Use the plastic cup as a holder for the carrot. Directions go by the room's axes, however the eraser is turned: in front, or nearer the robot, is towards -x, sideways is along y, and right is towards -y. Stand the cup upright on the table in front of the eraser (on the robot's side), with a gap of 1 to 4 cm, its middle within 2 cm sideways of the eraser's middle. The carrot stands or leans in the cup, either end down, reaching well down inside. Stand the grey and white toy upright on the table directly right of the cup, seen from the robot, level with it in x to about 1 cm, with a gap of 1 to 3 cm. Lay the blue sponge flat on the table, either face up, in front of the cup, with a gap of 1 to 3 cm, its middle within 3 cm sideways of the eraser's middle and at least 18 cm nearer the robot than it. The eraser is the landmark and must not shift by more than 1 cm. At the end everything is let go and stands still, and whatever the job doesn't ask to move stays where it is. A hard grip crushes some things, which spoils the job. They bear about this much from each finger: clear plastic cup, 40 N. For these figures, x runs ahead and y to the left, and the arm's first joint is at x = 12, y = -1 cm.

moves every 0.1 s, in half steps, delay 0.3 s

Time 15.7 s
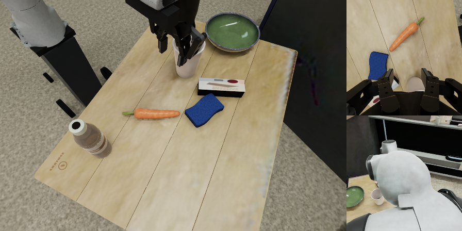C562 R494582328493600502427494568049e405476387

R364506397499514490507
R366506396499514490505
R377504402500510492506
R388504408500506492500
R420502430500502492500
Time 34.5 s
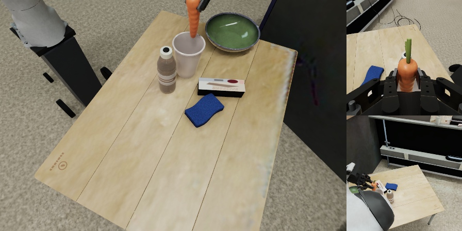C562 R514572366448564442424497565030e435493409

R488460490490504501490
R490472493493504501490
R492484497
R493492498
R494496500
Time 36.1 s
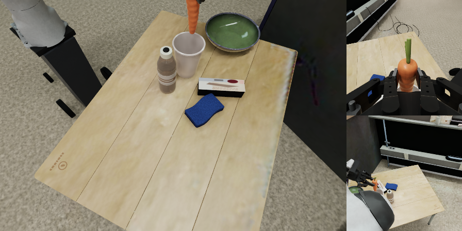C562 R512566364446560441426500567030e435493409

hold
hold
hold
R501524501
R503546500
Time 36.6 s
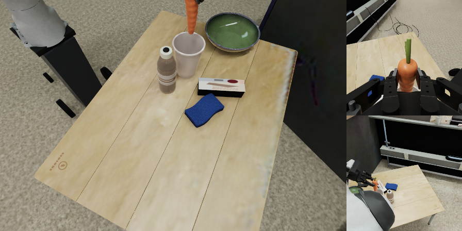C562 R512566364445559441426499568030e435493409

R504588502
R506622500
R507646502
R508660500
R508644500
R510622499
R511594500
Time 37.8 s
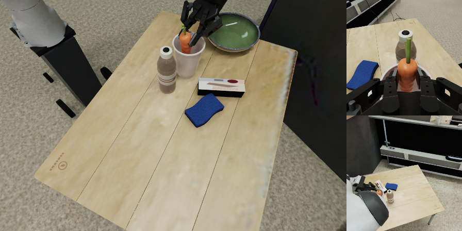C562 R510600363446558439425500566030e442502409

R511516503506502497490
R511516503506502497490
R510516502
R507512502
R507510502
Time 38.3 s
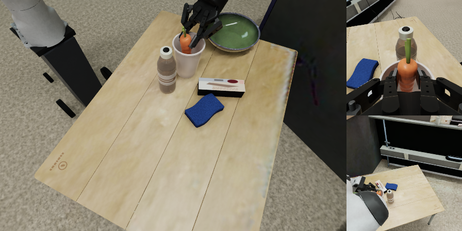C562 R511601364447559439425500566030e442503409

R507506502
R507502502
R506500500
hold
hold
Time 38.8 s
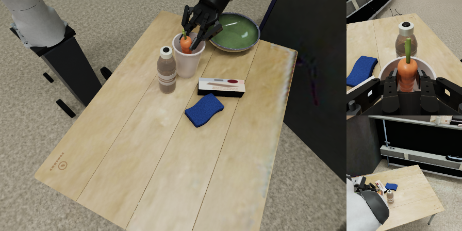C562 R512603364447560441426500567030e443504408

R497496500
R497496500
R497496500
R497496500
R497496500
R497496500
R497496500
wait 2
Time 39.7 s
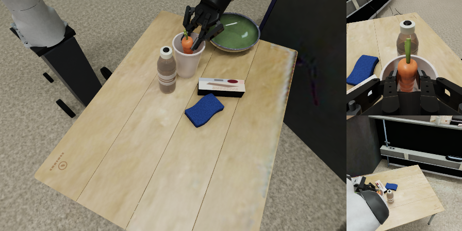C562 R512603364447560441426500567030e443504408

hold
R499500501500500500517
R499500501500500500517
R499500501500500500517
R499500501500500500510
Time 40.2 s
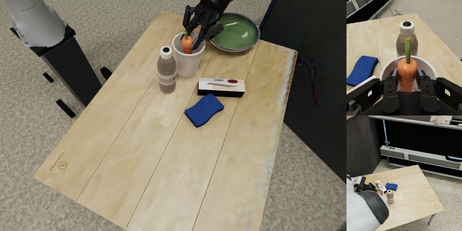C562 R512602364446560441426500567030e443504408

hold
hold
hold
hold
hold
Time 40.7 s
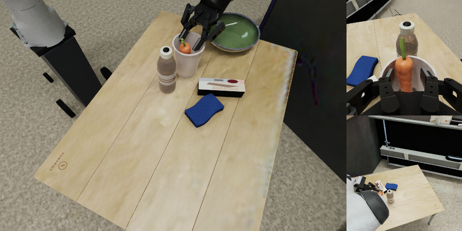C562 R512602364446560441426500567046e443504409

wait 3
R510482510
R518466519
R543436517501500499500
R566416509504500496500
R583428469520502481512
R593450429536502466512
R578494382549504453515
R564524352557504447507
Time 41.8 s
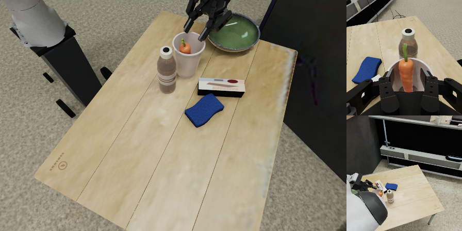C562 R519592366448563442425500567050e443504407

R538548357564506440514
R518560379567504437508
R493584399563504438512
R477598412557502444506
R465608425541500459508
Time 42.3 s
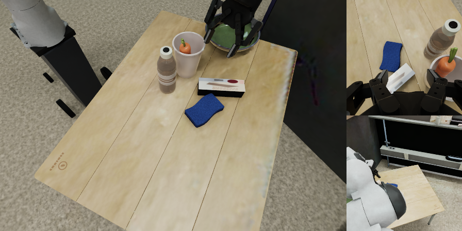C562 R532595342472592473428499569073e439502392

R464612432525500471500
R475592453513500482506
R490572471506498489500
R502544490502498493500
R508522500500498494500
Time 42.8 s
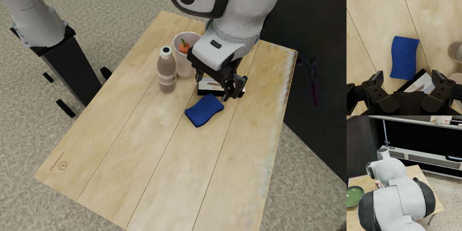C562 R526613324496600499429498571084e432500375

R511508503500498494500
R508502500499498493500
R507502496499500493500
R504504496
R500504497
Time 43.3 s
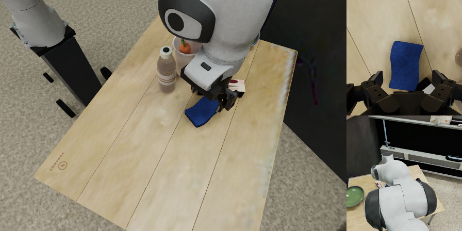C562 R525618323497600501429498570085e432503372

R497506500
R496504501
R497502503
hold
hold
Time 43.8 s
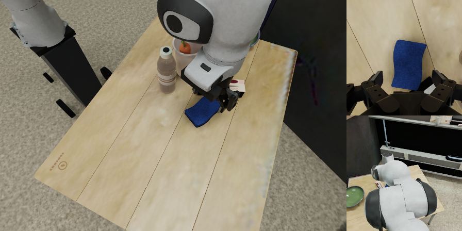C562 R526619322500600500429500570085e432503372

R499496501
R500496500
R499496499
R499496499
R499520501
R500544503
R500566503
R503584500
R506584497
R507574496
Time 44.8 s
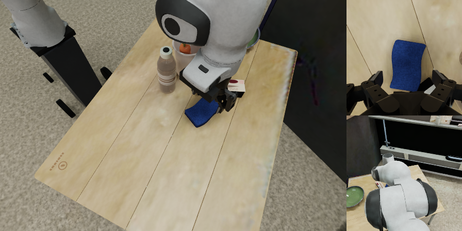C562 R525622323500600500429500570085e432504372

R510550493
R510530490
R512514489
R513508488
R513508488499500501460
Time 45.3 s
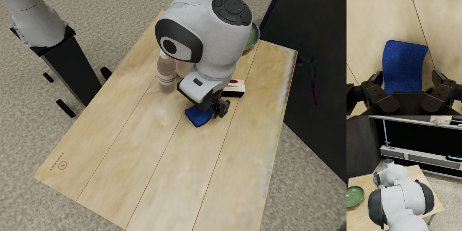C562 R525633324500600501429499570085e434508370

R512508489499500501460
R512510489499500501460
R506512492497500503460
R502512496498498504460
R500510497498498504460
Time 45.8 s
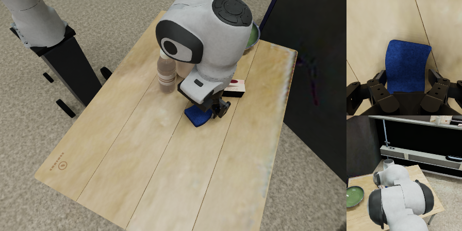C562 R526632323501600501429500570064e435509370

R500510497498498504460
R499508499499500501460
R499508499
R497510500
R497508500
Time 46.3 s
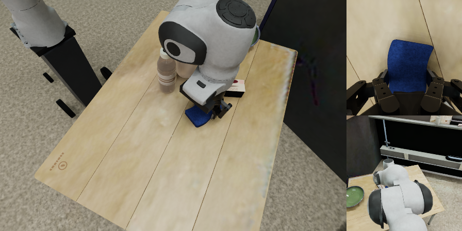C562 R526633323500600501429500570061e436510370

R497508500
R496488493
R495468489
R457454472499504501490
R418440457499508501490
R367444452501514501490
R327450457503520500490
R305458477504534499490
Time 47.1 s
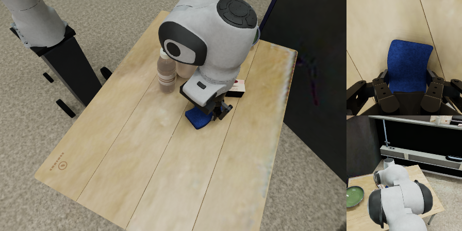C562 R525631319500600499430501571060e434508369

R299464500503544497490
R305466541502558496490
R313464572500568494490
R331460615499572496490
R343458645499574496490
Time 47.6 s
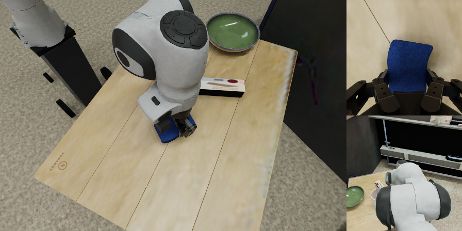C562 R496629307498600500446499584060e424497369

R369454673499574496490
R387454689499574496490
R413458700497574494490
R433462703497574494490
R461470701499572493490
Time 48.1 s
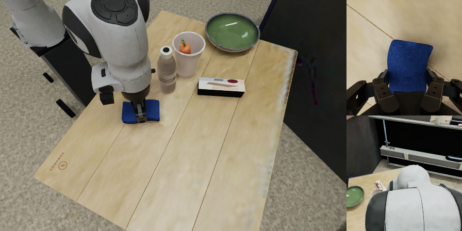C562 R473628326497600501486499599060e414484378

R483476695499572493490
R509484684499566493490
R529490679500560494490
R549496668499550496490
R563500658499542496490
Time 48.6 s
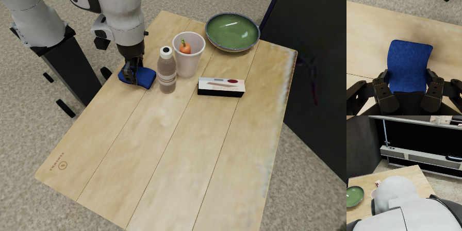C562 R472626359498600500528501596060e409476393

R570506615499530496490
R576514574500522497490
R559524524500516500490
R540532493500512500490
R515526486501508501490e532520505
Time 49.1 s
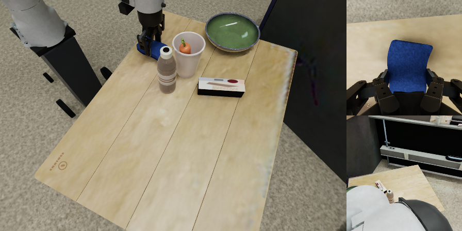C562 R486626387500600500548500588060e413477401

R499516490501508501490e515508508
R490504498
R487494507
R486490508
R484490507
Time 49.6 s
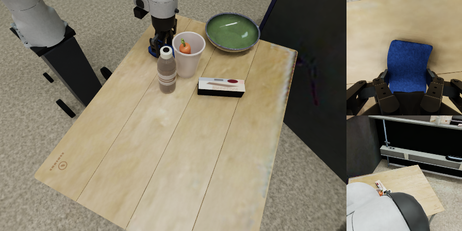C562 R493631385499600499552501586060e420481402

R484490507
R483490505
R484490504
R486490502
R491492503
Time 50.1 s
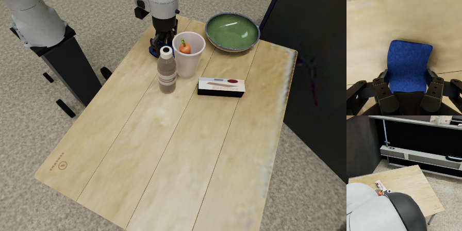C562 R493631385500600500553500585060e421481402

R496494501
hold
hold
R503504500
R503504500
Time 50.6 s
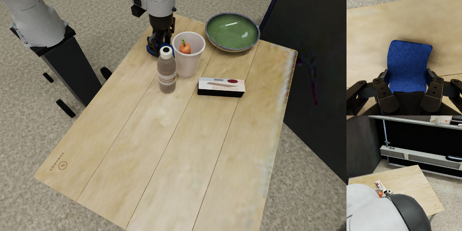C562 R491629386500600500553500585060e419480402

R503504500
R504504499
R504504499
R504504499
R503504500
R503514500
R501524499
R501522499
R501518501
R503512500
R504506502
R506504500
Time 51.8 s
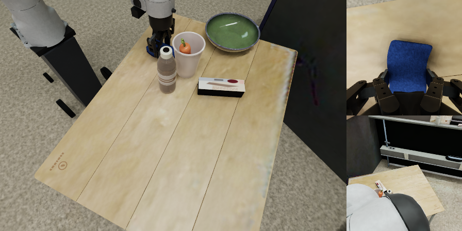C562 R491631386500600500553500585060e420481402

R504504502
R504504502
R504504502
R504504502
R504502502
R504502502
R504500502
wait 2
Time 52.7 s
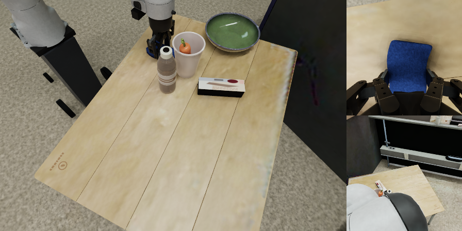C562 R491632386500600500553500585060e420481402

hold
hold
hold
R499500499500500500525
R499500499500500500525
R499500499500500500525
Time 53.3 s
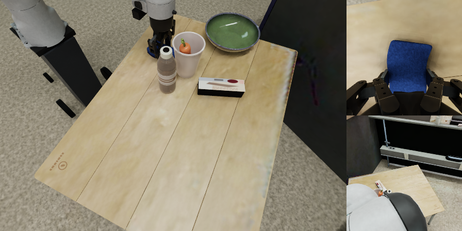C562 R491632386500600500552500585060e421481402

R499500499500500500519
R500500500500500500510
hold
hold
hold
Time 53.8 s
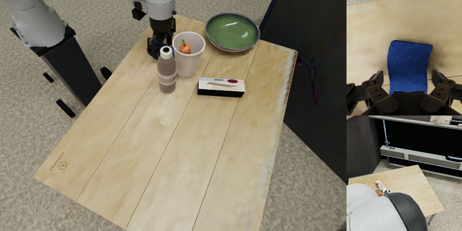C562 R491632386500600500553500585085e421481402

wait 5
R500482500
R500464500
R497434500
R493406501
R483374508
R473352512
R464350514
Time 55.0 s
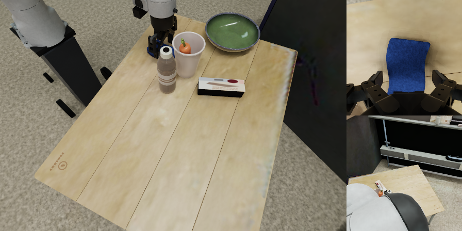C562 R493628386501600501552499585085e417479403

R456356517
R451388516
R452418513
R456454509496504504500
R460478504497504506500
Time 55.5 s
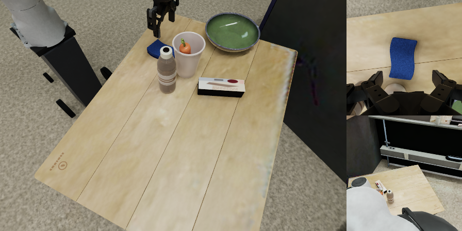C562 R493604388502600502551498586085e402472404

R466492502497504506500
R470498501497504506500
R473498501497504503500
R475496499
R479494501
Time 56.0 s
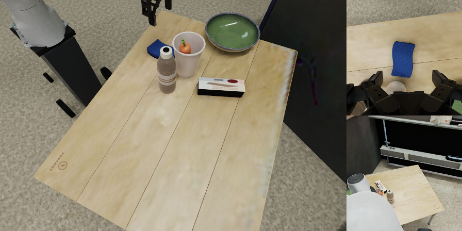C562 R491599389501600502551498586085e394469404

R484492501
R491492503
R496494501
hold
hold
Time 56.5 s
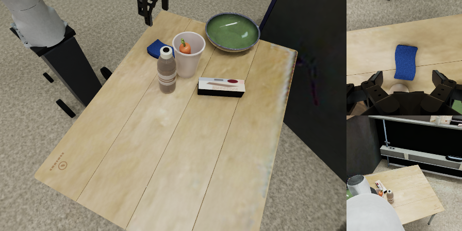C562 R488599389500600500552500585085e392469405

R501504499
R504504499
R504504499
R504504499
R504504499
R504504499
R504504499
R509526495
R513548490
R523588484
R532620478
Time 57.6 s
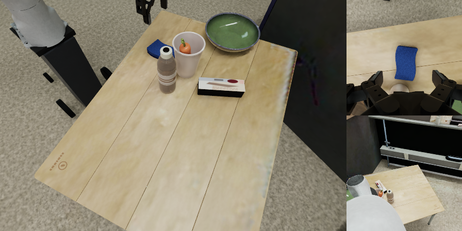C562 R487598389500600500553500585085e393469404

R532640478
R530646483
R529630484
R529610490
R527582494
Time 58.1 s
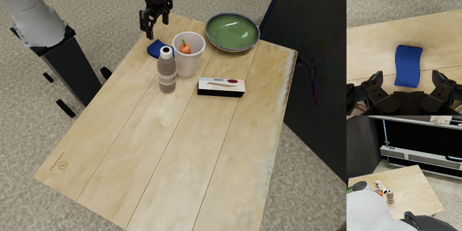C562 R488616387499600499553501585085e405473404

R527560497e562538508
R525534501e539526510
R524516499
R523506498
R520502498
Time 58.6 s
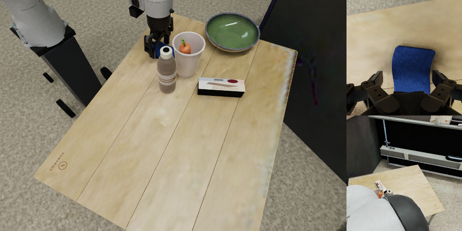C562 R489632386498600500553502585085e419480404

R519502496502498496460
R516502496502498496460
R513502496500498497460
R509504497500498497460
R506504500499500499460
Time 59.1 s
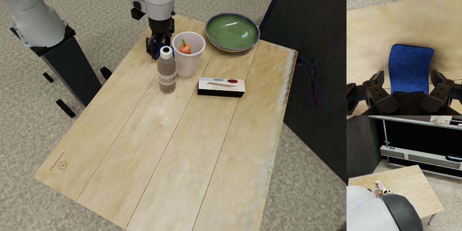C562 R490633386499600500553500585072e421482404

R503504500500500500460
R501502501500500500460
R500500500500500500460
hold
hold
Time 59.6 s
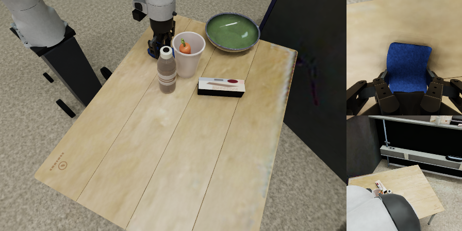C562 R491633386500600500552500585059e422482405

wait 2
R497498503500506500490
R494496505500510500490
R494496505500510500490
R494496505500510500490
R493496507500508500490
R493496507500506500490
R493496507500506500490
R493496507500506500490
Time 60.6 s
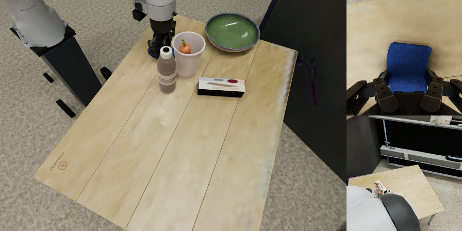C562 R491633386500600500554500584059e422482405

R494496505
R493498504
R491498503
R493498501
R493496501
